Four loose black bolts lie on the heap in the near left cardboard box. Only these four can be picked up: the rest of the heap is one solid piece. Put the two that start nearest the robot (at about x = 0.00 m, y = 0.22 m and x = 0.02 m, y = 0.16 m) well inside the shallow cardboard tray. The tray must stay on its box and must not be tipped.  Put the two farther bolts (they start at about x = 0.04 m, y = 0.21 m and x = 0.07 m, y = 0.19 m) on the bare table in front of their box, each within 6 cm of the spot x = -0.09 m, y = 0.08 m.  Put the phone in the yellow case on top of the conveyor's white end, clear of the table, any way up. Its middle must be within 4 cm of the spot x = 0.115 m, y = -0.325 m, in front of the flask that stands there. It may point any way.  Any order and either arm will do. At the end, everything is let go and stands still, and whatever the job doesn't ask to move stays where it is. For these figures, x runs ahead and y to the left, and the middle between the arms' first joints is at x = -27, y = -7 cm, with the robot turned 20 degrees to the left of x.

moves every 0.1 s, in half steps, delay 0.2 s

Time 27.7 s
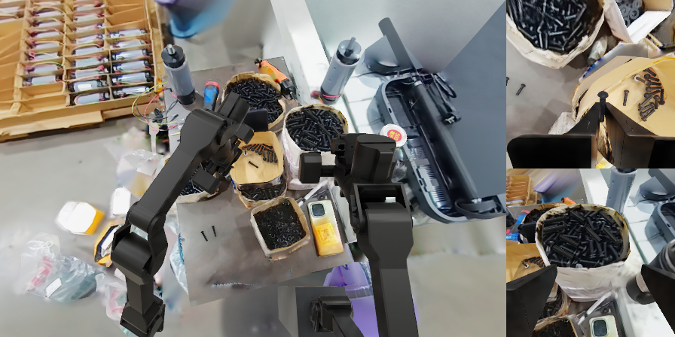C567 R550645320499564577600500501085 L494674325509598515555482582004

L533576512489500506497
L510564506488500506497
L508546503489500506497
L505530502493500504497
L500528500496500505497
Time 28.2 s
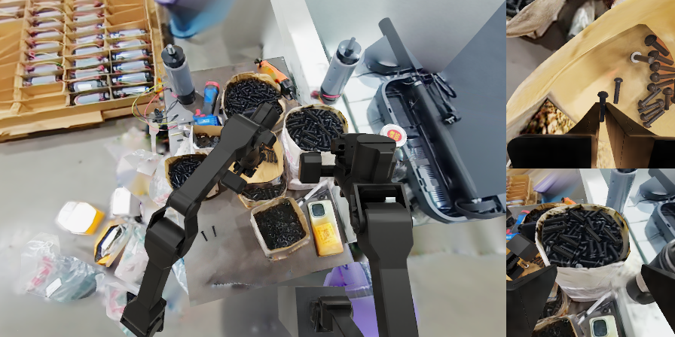C567 R550645320499564577600500501085 L503690327505599508555490583004

L499518498497500504515
L500508500498500501515
L501500502500500500514
hold
hold
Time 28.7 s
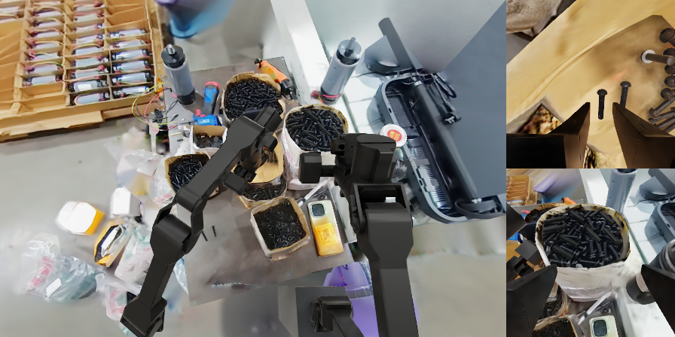C567 R550645320499564577600500501085 L504694327503600505556494583017

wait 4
R505516479488498499500 L495476498505500497500
R508532460479498499500 L491454496509500495500
R515552429463496499500 L485422492515500490500
R517566408454494499500 L476402492520500487500
R519582402447494498500 L445424486509500495526
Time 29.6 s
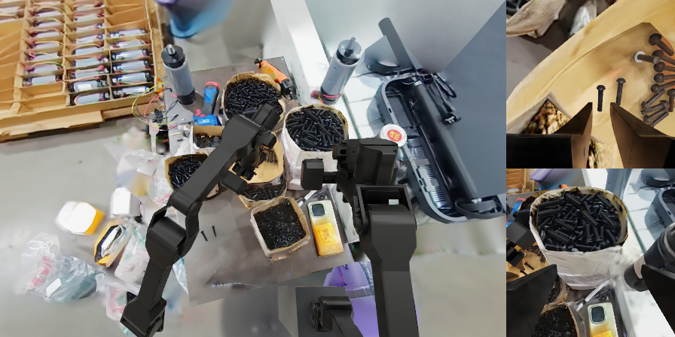C567 R552649314499571570600500501085 L503688327506599509555489583017

R518590409446494497500 L417454480498500505526
R516598426441492495500 L414486477491500509514
R514602441436488495500 L424502479490500507500
R513606452436488495500 L448506487492500506500
R513606457439488496500 L461506491494500505500
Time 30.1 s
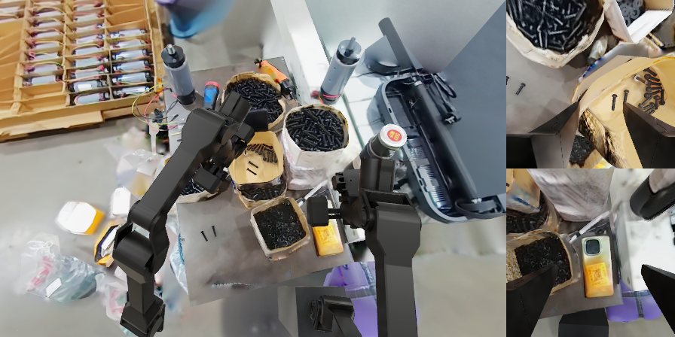C567 R556673291498597525600500509085 L485674323506599512555487582043

R509596470464494496500 L481502494
R505584479488498499500 L494502497
R502562487
R501544493
R499522498
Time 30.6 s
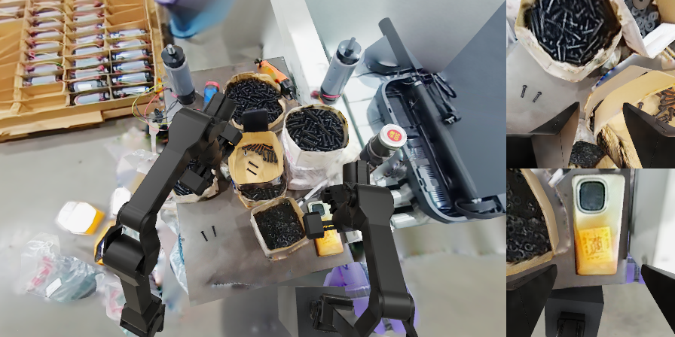C567 R559695283500600497599500513085 L480675322504599509555490583043

R500508500
hold
hold
R501520488
R502542474
R504558469
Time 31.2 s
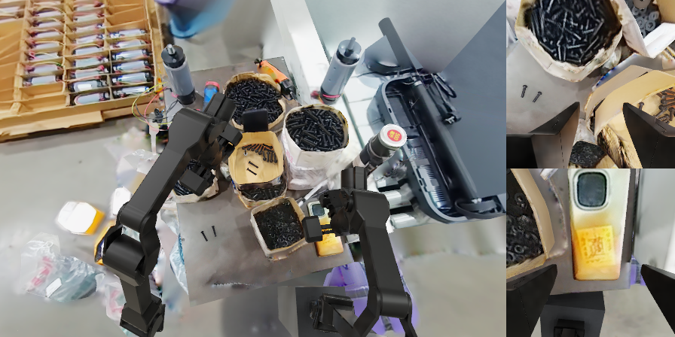C567 R559698282500600498599500513085 L480675322504600509555490583043

R503558471
R502548486
R500538496
R500530500
R499528498
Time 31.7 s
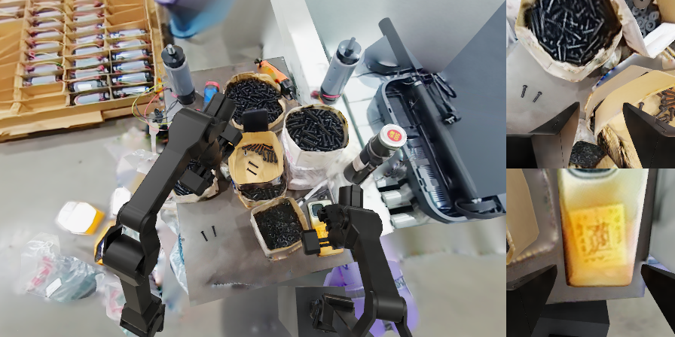C567 R559711277500600498599500513085 L480675322504600509555490583043

R499516498500502500460
R500506500500502500460
R500500500500500500460
R500500500500500500460
R500500500500500500460
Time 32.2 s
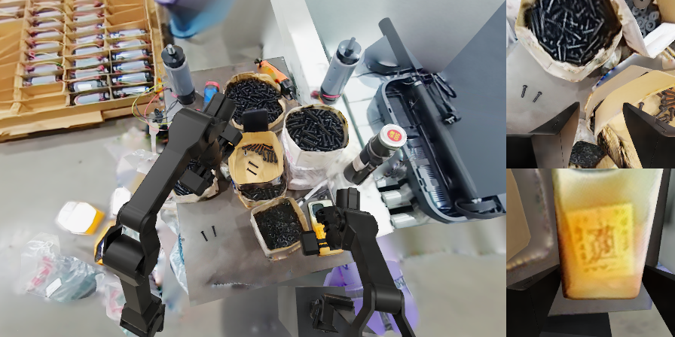C567 R559714277500600498599500513074 L480675322504600509555490583043

R499500498500500500460
R500470500
R500440500
R501414502
R500406500
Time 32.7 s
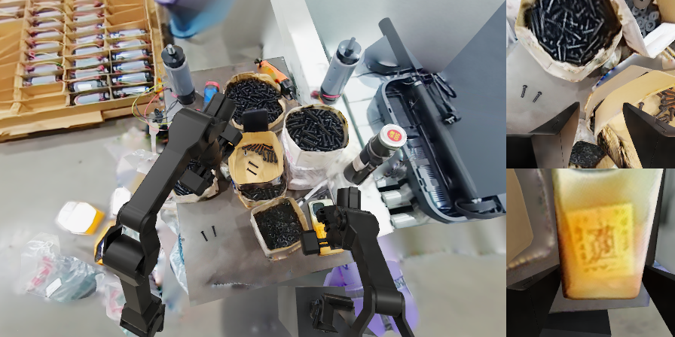C567 R559709277500600498599500513074 L480675322504599509555490583043

R501424502
R500446500
R500474500
R500490500
hold
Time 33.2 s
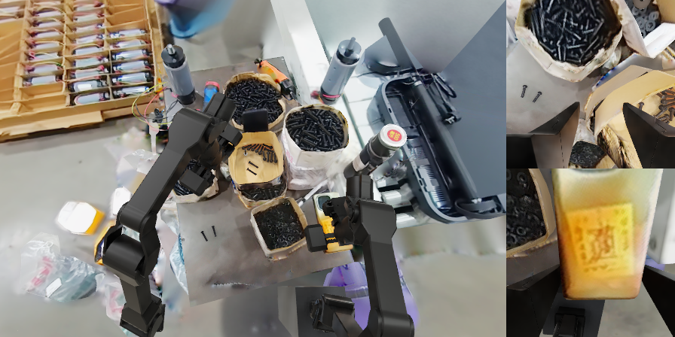C567 R559693277500600498599500513074 L480675322504599509555490583043

hold
R531498507500498500490
R559500510
R590498516502494499490
R602498519502492499490
R598498519502494499490
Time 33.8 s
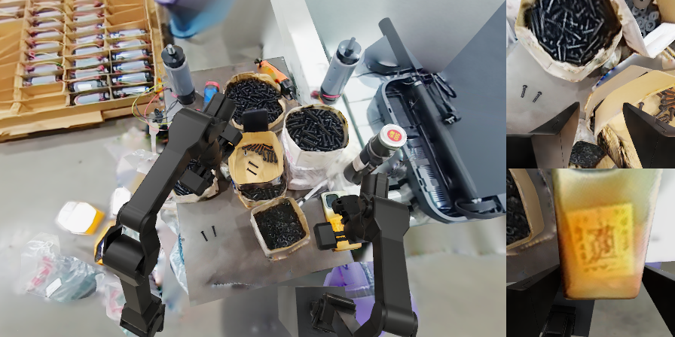C567 R569693278499600498599501514074 L480675322504599509555490583043

R588500517500494500490
R558508512
R536516508
R513522504
R507524501
